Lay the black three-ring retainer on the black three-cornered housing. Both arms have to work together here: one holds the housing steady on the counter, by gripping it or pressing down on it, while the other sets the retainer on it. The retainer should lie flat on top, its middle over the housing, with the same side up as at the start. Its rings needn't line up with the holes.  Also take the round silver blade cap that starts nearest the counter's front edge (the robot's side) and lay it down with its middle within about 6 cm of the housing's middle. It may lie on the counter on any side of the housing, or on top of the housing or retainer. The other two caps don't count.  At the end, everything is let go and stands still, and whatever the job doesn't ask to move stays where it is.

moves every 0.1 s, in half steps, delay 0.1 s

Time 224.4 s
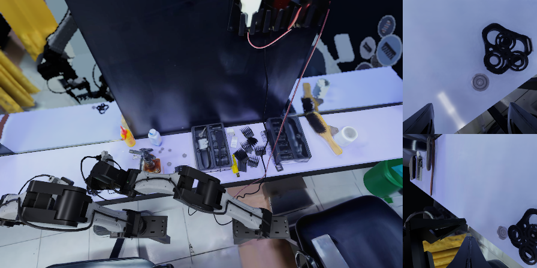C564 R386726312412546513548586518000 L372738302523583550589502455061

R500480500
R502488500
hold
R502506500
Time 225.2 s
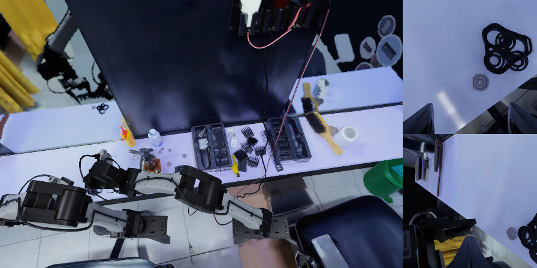C564 R386722312411543514545587519000 L372738302523583550589502455061

R502510500
R502510500
R502510500
R502510500
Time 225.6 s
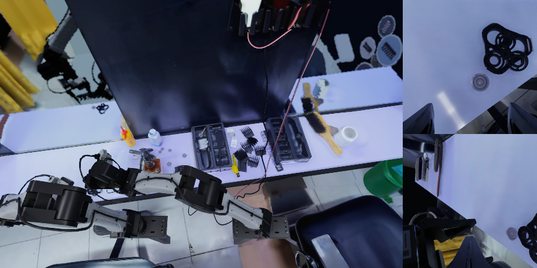C564 R386722312411543514545587519000 L372738302523583550589502455061

R502510500
R502510500
R502508500
R502510500
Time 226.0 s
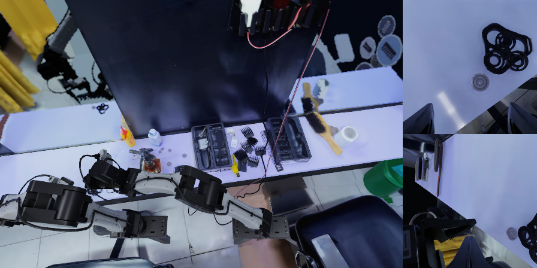C564 R386722312411543514545587519000 L372738302523583550589502455061

R502510500
R502508500
R502508500
R502508500
R502508500
done
